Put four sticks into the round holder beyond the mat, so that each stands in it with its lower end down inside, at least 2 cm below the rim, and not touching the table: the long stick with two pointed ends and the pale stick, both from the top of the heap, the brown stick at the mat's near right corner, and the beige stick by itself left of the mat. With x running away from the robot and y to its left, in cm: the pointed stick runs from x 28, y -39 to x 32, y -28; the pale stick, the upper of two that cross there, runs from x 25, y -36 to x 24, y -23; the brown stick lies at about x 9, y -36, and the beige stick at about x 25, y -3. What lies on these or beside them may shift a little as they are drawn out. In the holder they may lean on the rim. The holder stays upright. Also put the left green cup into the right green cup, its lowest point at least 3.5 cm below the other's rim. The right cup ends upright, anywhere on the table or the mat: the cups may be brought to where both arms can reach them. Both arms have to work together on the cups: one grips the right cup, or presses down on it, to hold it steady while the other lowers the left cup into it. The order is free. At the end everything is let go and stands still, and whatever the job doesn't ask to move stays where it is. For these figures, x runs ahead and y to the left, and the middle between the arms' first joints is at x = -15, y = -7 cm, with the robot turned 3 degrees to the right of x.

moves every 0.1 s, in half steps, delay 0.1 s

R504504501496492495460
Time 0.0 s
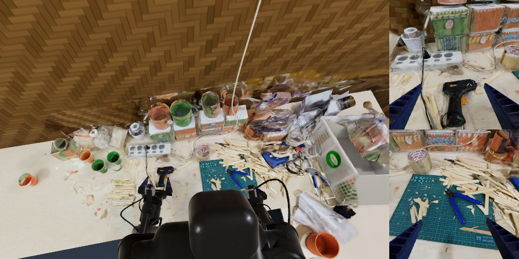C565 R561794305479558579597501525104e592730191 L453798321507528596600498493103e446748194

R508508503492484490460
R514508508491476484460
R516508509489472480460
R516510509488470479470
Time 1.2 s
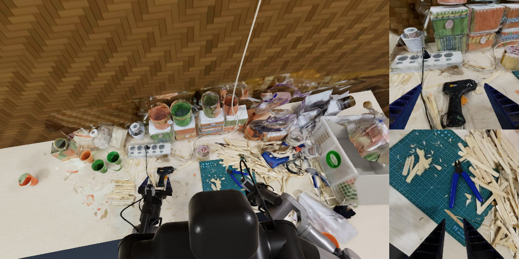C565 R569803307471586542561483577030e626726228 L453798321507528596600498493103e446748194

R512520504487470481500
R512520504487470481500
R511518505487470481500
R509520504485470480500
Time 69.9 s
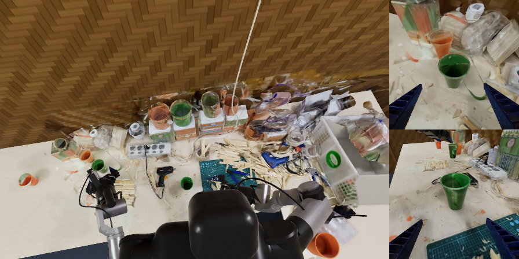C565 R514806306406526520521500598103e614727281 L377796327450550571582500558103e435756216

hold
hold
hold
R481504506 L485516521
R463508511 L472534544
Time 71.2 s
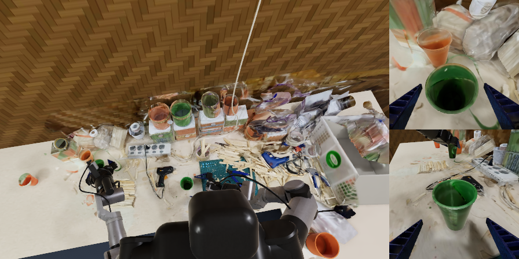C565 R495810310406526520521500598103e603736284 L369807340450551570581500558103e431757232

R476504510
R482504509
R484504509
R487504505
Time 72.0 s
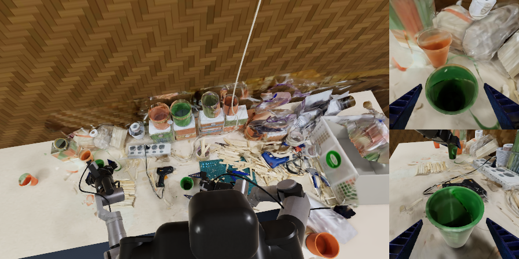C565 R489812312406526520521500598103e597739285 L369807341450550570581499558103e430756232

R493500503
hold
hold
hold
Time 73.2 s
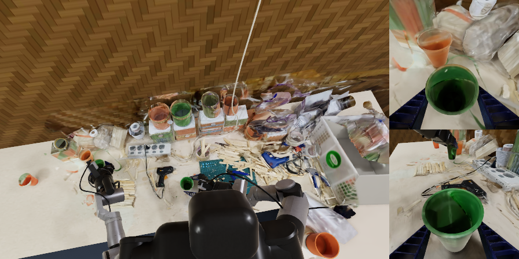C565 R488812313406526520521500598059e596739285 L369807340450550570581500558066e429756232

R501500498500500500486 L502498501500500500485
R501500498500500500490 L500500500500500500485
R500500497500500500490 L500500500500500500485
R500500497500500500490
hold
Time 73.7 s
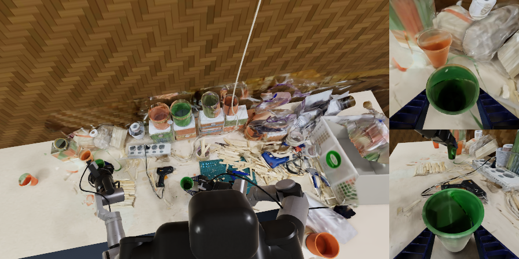C565 R488812313406526520521500598055e596739285 L369807340450550570581500558066e428755231

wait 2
L507474493502508501490
L512446486503518500490
L524420476502528501490
L539410469499536502490
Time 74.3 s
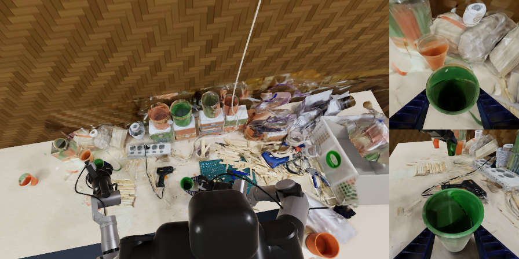C565 R488812313406526520521500598055e596739285 L371797338458550576587498549066e422750224

L555432473499536502490
L562456477500530503490
L564472481500526500490
L565480484500524500490
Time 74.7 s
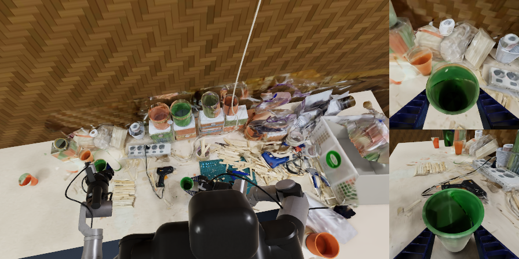C565 R488812313406526520521500598055e596739285 L383786333476549584596499528066e412739212

L569490485500524500490
L576498485500524500490
L551498489500516500490
L551498489500516500490
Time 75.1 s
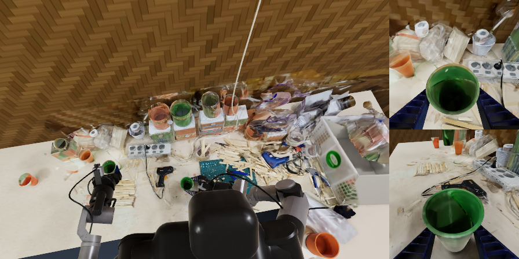C565 R488812313406526520521500598055e596739285 L396784331489549587599499514066e408732207

L563496490500520500490
L575498487501522498490
L551498489500514500490
L551500489500516500490
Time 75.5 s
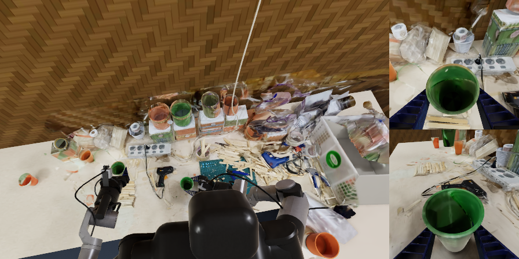C565 R488812313406526520521500598055e596739285 L408784329500548588600498501066e407729205

L564496489500520500490
L574498485500522500490
L551498489500516500490
L551498489500516500490
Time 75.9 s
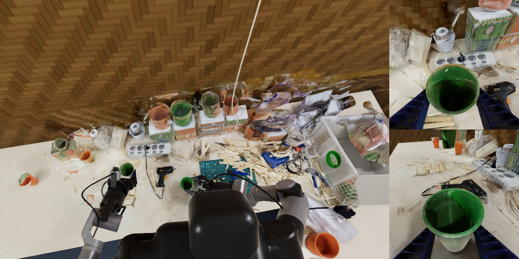C565 R488812313406526520521500598055e596739285 L420783327511548587599499488066e405726205

L564496489500520500490
L575496487501522498490
L550498491501516498490
L553498491500516500490
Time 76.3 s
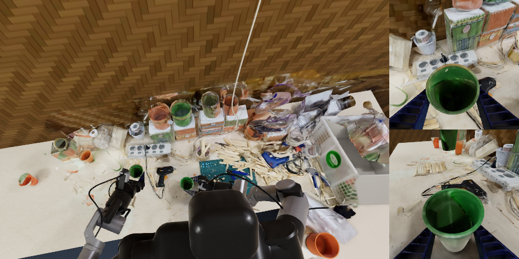C565 R488812313406526520521500598055e596739285 L432782325523547585597499475066e402723206

L564496489500520500490
L577494488500524500490
L552496492500516500490
L552496492501516498490
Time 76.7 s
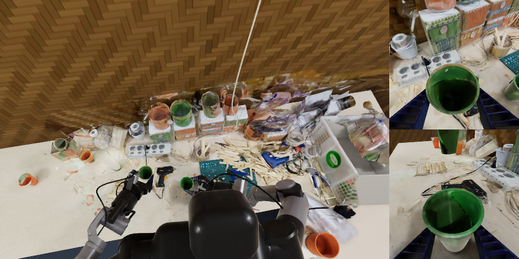C565 R488812313406526520521500598055e596739285 L444782323534547581593499462066e400721209

L563496490503520500490
L576494489503522500490
L552494492500516500490
L552494492500516500490
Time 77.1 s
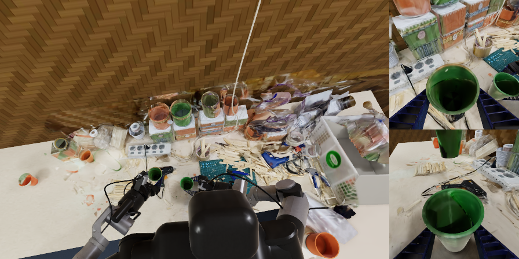C565 R488812313406526520521500598055e596739285 L457781321544547577587499451066e398721213

L564496489500520500490e494506525
L577494488501524498490
L550496491501516498490
L550496491502516501490
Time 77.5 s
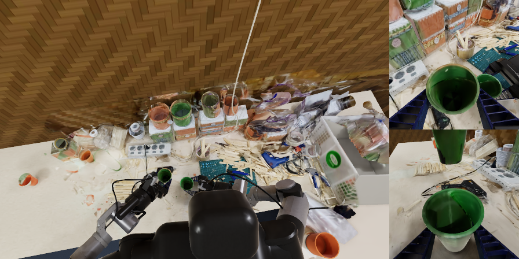C565 R488812313406526520521500598055e596739285 L469780319554546570580499440066e397722219

L564498489502520501490
L573494490501522498490
L550496491500516500490
L542500493502512501490
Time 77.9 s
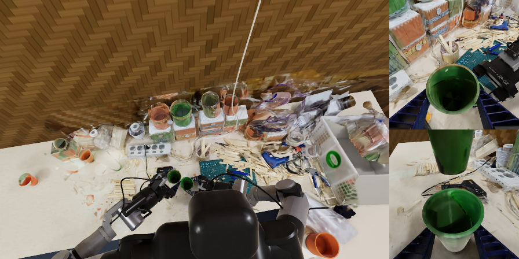C565 R488812313406526520521500598055e596739285 L480780317562546563571499430066e397724225

L540504491500512500490
L537504492501512498490
L528504495500510500490
L522504496500506500490
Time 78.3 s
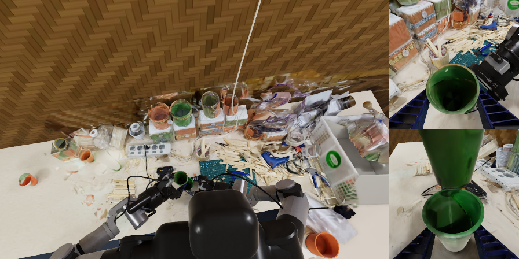C565 R488812313406526520521500598055e596739285 L488781315567546558566499425066e397725229

L517502497500506500490
L515502496
L513502499502504501490
L516502499502506501490
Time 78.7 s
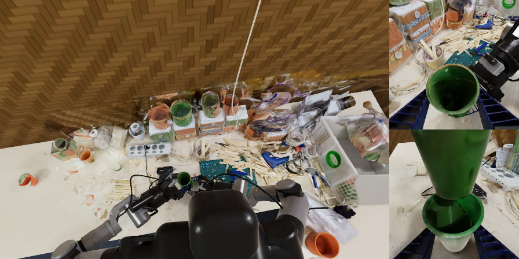C565 R488812313406526520521500598055e596739285 L491781314569546556563500423066e398726232

L514502498
L509500497
L506500499e498498506
Le497494508
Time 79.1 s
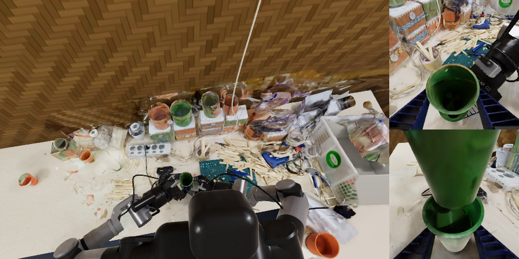C565 R488812313406526520521500598055e596739285 L493782314570546555562500422065e398727233

hold
hold
hold
L498506499500502497490
L498512499498502496490
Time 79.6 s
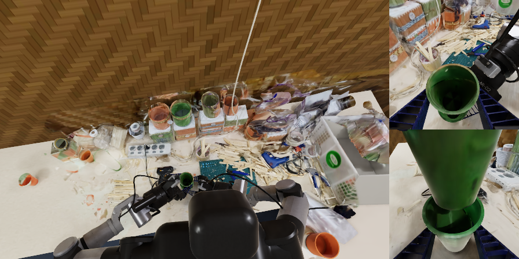C565 R488812313406526520521500598055e596739285 L493781314571545555561499421065e398727234

L496518499498500496490
L498516499496498495490
L497518498
L498510499498500496490
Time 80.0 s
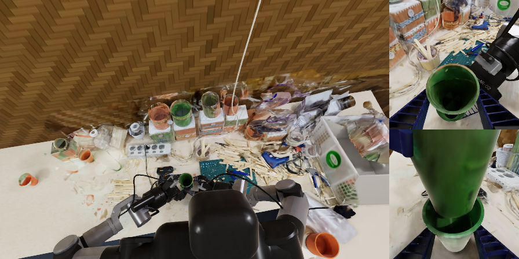C565 R488812313406526520521500598055e596739285 L493785314572544554562496421065e397726235

L500510500
L499514502
L500516500
L500516500
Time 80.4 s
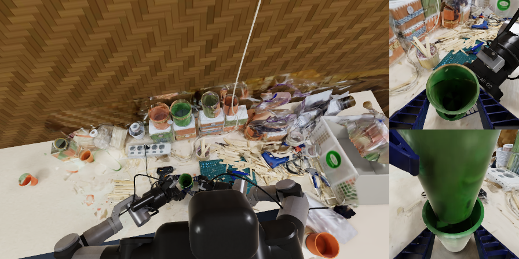C565 R488812313406526520521500598055e596739285 L492787314572543554561495421065e397726236

L500516500
L500516500
L503514500
L502516501
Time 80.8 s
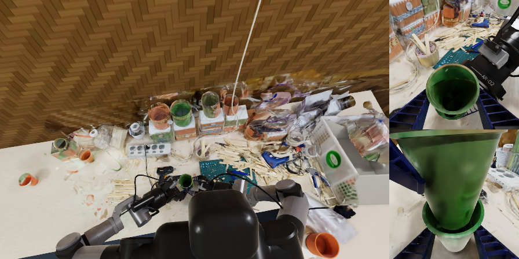C565 R488812313406526520521500598055e596739285 L492790314572543554562495421065e398727237

L500510500
L500510500
L500512500
L500516500
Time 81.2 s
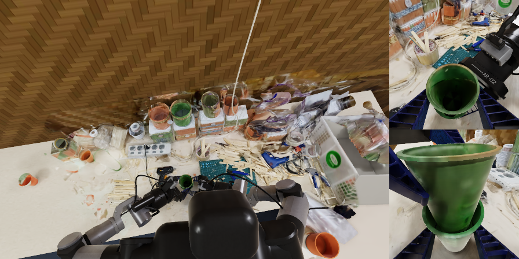C565 R488812313406526520521500598055e596739285 L492792314572543554562495421065e399728237

L500516500
L503514500
L502514501
L500516500
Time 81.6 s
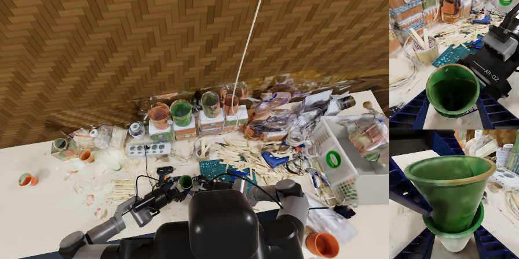C565 R488812313406526520521500598055e596739285 L493795314572543554562495421065e399729238

L500516500
L501512498
L501506498
hold
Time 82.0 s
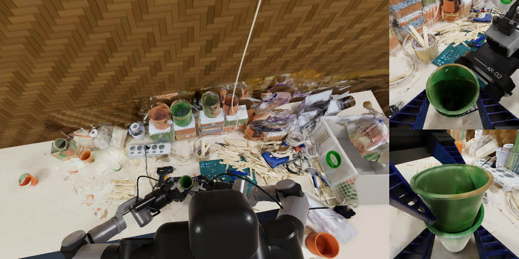C565 R488812313406526520521500598055e596739285 L492797314572543554562495421065e400730238

hold
hold
L501502498500500500531
L500502500500500500531
L500500500500500500523
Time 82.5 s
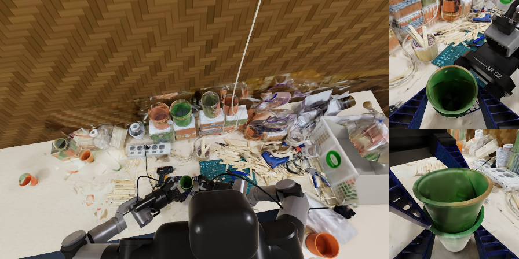C565 R488812313406526520521500598055e596739285 L493798314572543554561495421091e400730238

hold
hold
hold
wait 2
R500500500500500500540 L490490493
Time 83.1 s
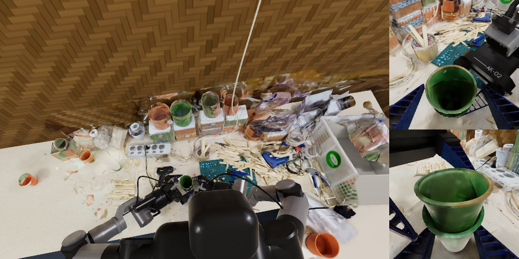C565 R488812313406526520521500598055e596739285 L493798314572543554561495421095e399729238

R502500501500500500540 L480480486
R503498500500500500530 L468470475
R503496500500500500510 L463462469
R523476494 L463464469
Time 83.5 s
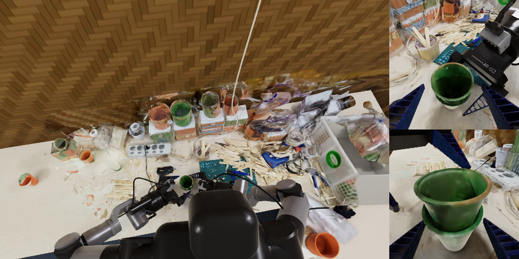C565 R488812313406526520521500598094e599738285 L487792310572543554561496421095e396723235

R543458491 L468466473
R547456489 L473470476
R521470490 L485482487
R517476493 L490488490
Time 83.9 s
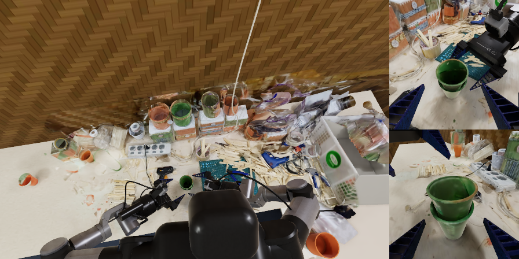C565 R496804312406526521521499598094e606733284 L481786305572543554561496421095e392713232

R522476493 L490488490
R525478496 L488490489
R517480493 L490492493
R513484495 L492492494
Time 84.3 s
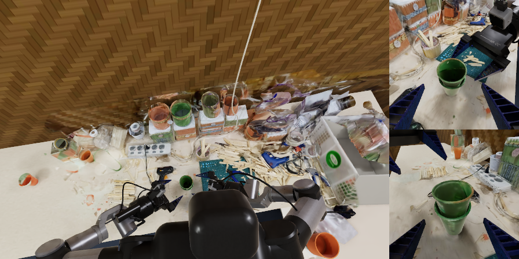C565 R500800310406526521521499598094e611729283 L479784304572543554561496421095e391709231

R511486495 L495492494
R509490497 L495496494
R508492499 L495496497
R507492497 L495496497
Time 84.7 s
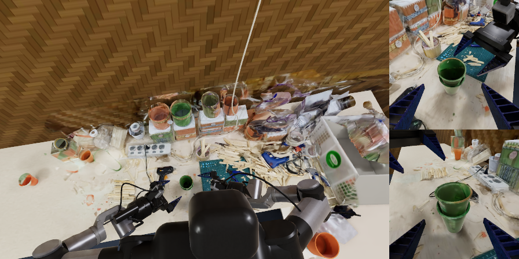C565 R503798310406526521521500598094e613727283 L478783303572543554561496421095e390707231

R508490496 L495496497
R508490496 L495496497
R504494498
hold
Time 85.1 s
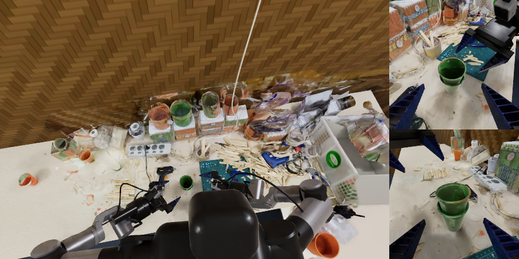C565 R504796310406526521521500598094e614726282 L477782303572543554561496421095e390706231

hold
hold
hold
hold
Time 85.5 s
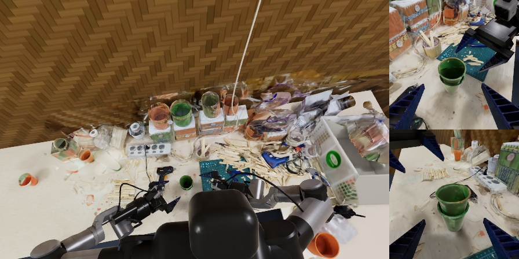C565 R504796310406526521521500598094e615725282 L477782302572543554561495421095e390706231

hold
hold
hold
hold
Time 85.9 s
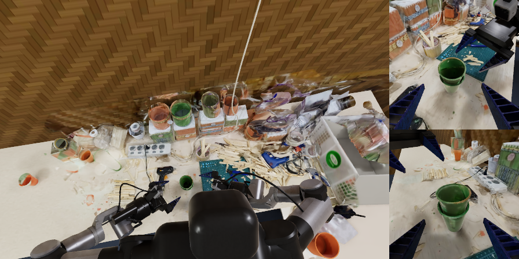C565 R504796310406526521521500598094e615725282 L477782302572543554561495421095e390706231

hold
hold
hold
hold
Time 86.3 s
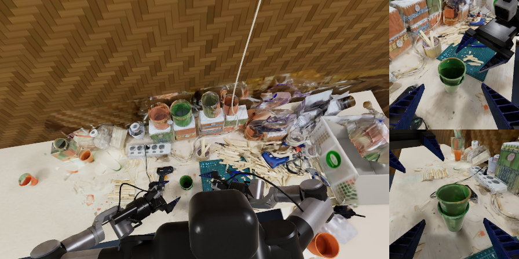C565 R504796310406526521521500598094e615725282 L477782302572543554561495421095e390706231

done
